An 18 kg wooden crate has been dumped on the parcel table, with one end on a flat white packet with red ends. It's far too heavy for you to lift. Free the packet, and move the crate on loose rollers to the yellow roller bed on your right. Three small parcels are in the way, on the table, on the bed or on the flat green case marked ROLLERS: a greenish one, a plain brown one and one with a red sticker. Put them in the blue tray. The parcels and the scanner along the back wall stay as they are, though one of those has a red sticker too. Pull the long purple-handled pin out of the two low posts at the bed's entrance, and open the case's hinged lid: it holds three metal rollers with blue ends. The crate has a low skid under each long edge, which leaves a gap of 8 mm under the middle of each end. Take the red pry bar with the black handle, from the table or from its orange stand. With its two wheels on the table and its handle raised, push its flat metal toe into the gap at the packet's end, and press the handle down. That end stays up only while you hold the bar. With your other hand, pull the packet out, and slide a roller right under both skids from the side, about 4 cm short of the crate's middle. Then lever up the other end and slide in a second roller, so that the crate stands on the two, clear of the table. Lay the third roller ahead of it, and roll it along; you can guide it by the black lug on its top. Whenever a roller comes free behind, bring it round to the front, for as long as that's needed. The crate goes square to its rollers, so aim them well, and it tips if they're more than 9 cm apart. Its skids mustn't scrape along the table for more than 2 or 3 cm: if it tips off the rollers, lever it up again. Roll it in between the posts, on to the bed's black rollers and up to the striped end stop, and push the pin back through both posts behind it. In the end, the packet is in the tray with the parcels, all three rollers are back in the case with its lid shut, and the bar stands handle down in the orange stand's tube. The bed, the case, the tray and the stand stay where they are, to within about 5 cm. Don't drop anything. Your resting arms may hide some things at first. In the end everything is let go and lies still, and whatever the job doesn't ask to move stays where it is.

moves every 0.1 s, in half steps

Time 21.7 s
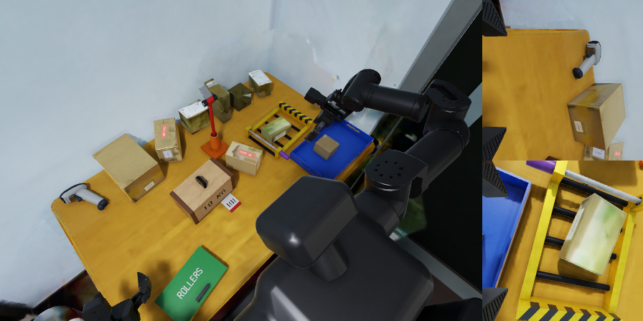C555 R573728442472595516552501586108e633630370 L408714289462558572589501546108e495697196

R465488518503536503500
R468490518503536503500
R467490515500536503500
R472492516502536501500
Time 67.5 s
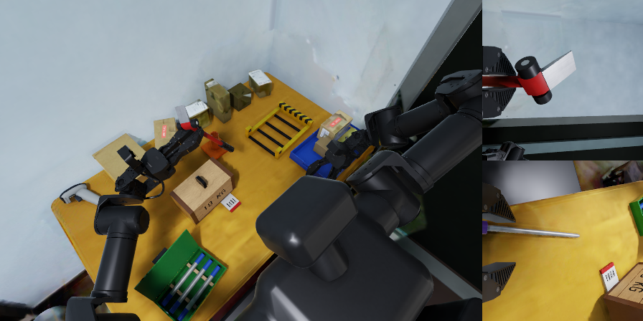C555 R565727377447580472457503590054e635605361 L469643378572476565567499426014e428670254

R437466527496492515500
R439466525496494515500
R437464527496494515500
R437466527495492516500
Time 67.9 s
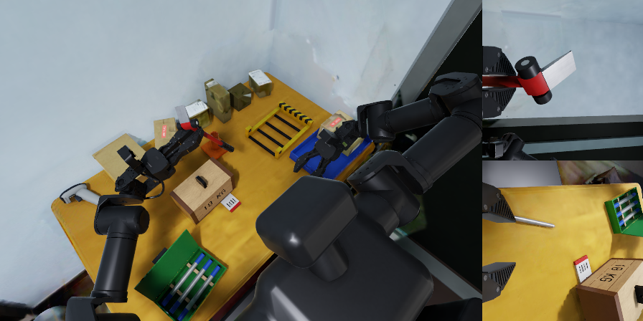C555 R553720381440572465453503588054e635611364 L469643378572476565567499426014e428670254

R437466527495494516500
R439466525494494513500
R439464525494494513500
R437464527494494513500
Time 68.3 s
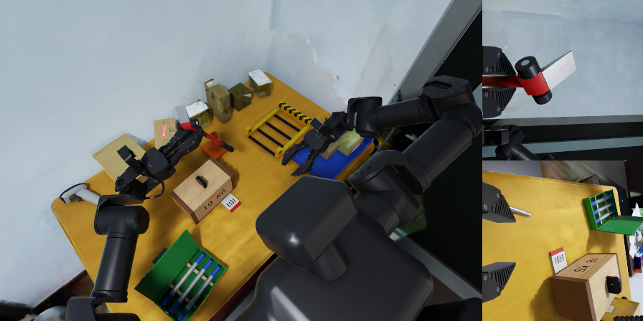C555 R541713385436564458448504586054e633619368 L469643378572476565567499426014e428670254

R439464525494494513500
R436462525495494516500
R437464527493492515500
R439464525494494513500
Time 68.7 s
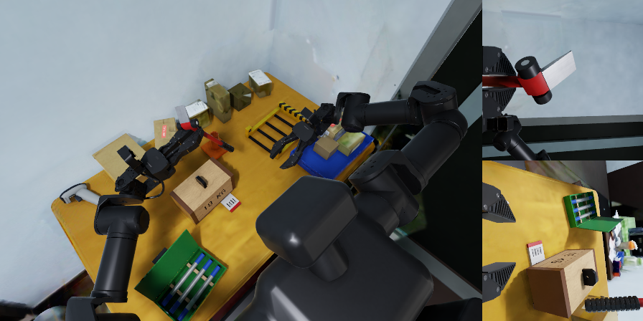C555 R530707389432555451444504583054e630628372 L469643378572476565567499426014e428670254

R436462525496494515500
R439462525493494515500
R437462527493494515500
R437462527494494513500
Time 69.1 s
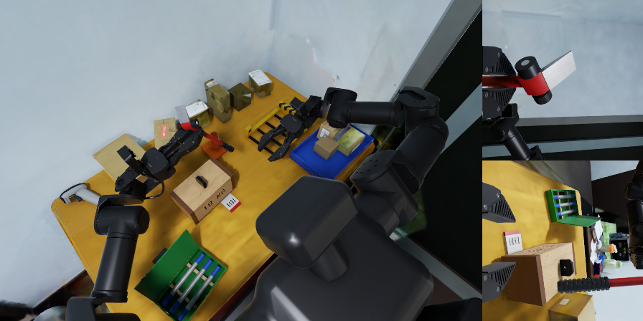C555 R518700393430546445439503579054e624638377 L469643378572476565567499426014e428670254

R436460525493494515500
R437460524492494514500
R443464523493496512500
R462472518497498510500
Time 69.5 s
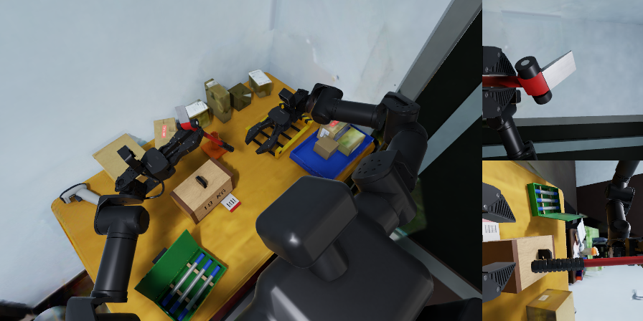C555 R507694397429537439436503577054e616648380 L469643378572476565567499426014e428670254

R469478516497498507500
R467478515495498506500
R467476512497498507500e471530505
R476480511498498506500e476526504
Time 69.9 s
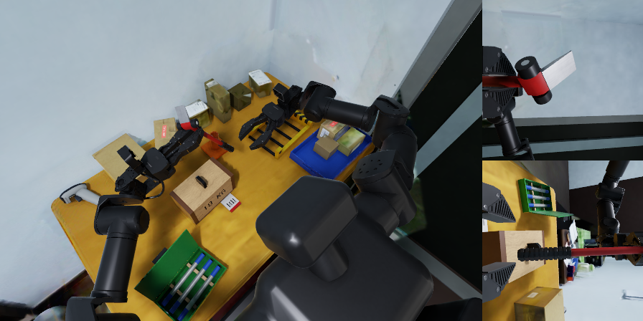C555 R501691399429532437434503575054e610652382 L469643378572476565567499426014e428670254

R482488509
R487492507499500502500
R487488507499498504500
R487488507
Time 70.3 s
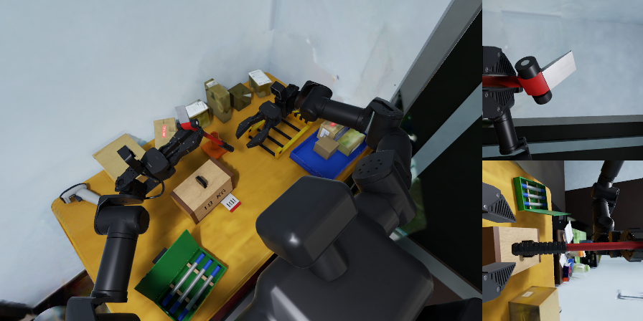C555 R498690400429530436433503574054e607655382 L469643378572476565567499426014e428670254

R485488509499500504500
R487486507
R488490506
R493492505
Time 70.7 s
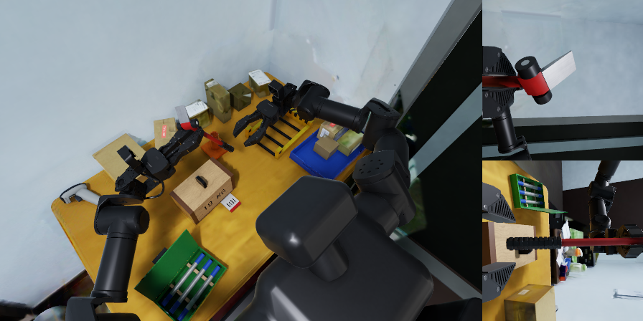C555 R496688401429528435433502574054e605656383 L469643378572476565567499426014e428670254

R497494503
R500496503
R499496502
R499496502
R500496503
R500496503
R499496502
R499496502
R499496502
R500496503
R500496503
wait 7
R488500490499498502500
R477502481
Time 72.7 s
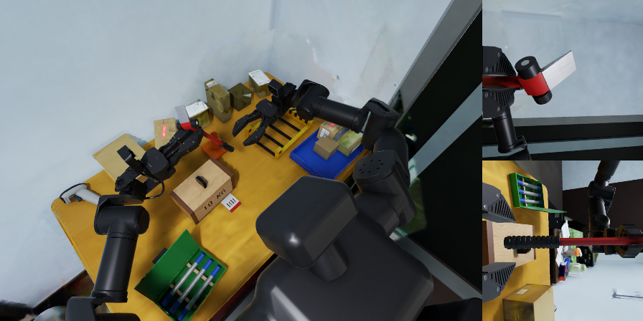C555 R495688401429528435433502574054e605656383 L469643378572476565567499426014e428670254

R469506475
R472508475
R480508477500498500500
R485510480
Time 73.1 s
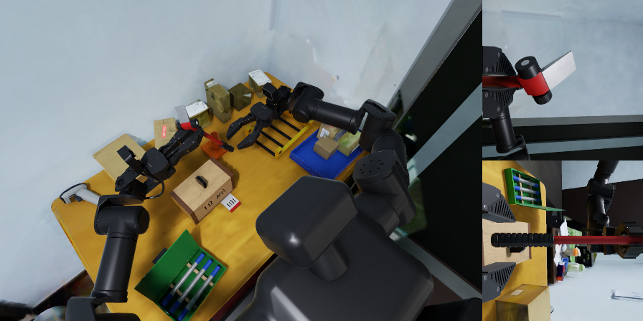C555 R490688397429527435433501574054e603657383 L469643378572476565567499426014e428670254

R487512482
R487512482
R488512483
R493512487
